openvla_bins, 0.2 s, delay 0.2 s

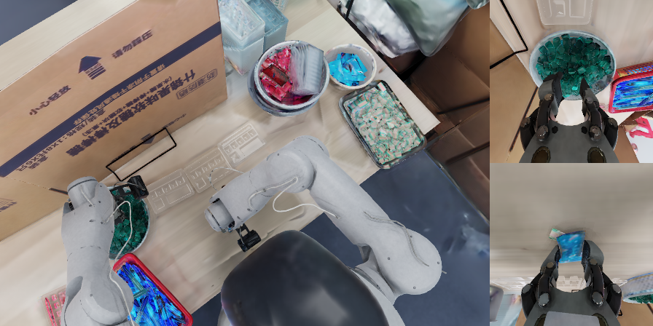R -56 195 1285, 0 25 97, -81 57 -14, 41. L -392 154 1182, 0 25 97, 49 84 -21, 30. Camera 1306, 0 -25 -97

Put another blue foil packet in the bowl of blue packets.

128 128 128 129 127 129 44 128 128 128 128 128 128 64
